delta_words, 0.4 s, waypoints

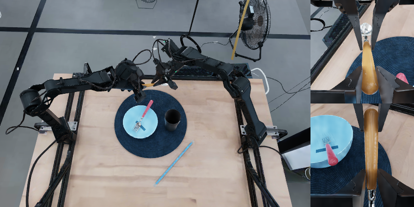R 7 897 537, -72 57 -39, -47 0 88, 14. L -46 868 508, 62 71 33, 47 0 -88, 17. Camera 1034, 1 90 43, 100 -1 0

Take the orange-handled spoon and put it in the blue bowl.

R right 9 up 7 near 1 tipright 1 open 15 L left 10 up 2 near 5 tipaway 0 close 17
